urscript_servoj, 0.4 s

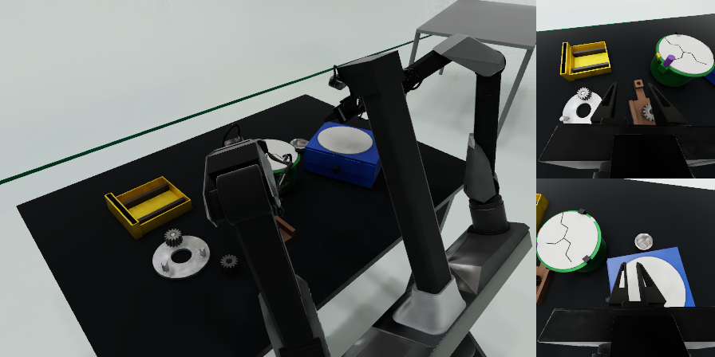R joints 24 78 -59 -7 -14 -2, 428 -215 177, 76 18 -63, 22 -98 -2, 13. L joints -37 75 -29 -44 23 5, 369 190 171, 86 -22 -45, -24 -97 1, 46. Camera -218 593 694, 61 -53 -59, -66 -75 0
servoj([0.4253, 1.3611, -1.0344, -0.1217, -0.2432, -0.0330]) # right
rq_move(218) # right
servoj([-0.6450, 1.3040, -0.5131, -0.7765, 0.4053, 0.0833]) # left
rq_move(129) # left

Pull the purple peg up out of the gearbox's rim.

servoj([0.4804, 1.5355, -1.2644, -0.0491, -0.2661, -0.0583]) # right
rq_move(255) # right
servoj([-0.7278, 1.4600, -0.6271, -0.8807, 0.4211, 0.1342]) # left
rq_move(150) # left
